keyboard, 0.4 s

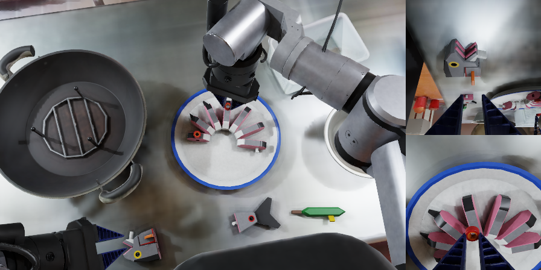R 61 759 321, 0 100 0, 94 0 -34, 17. L -173 745 2, 52 84 15, -27 -1 96, 25. Camera 838, 0 95 31, 100 0 0

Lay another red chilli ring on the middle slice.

R> d1 f8 w1 x17
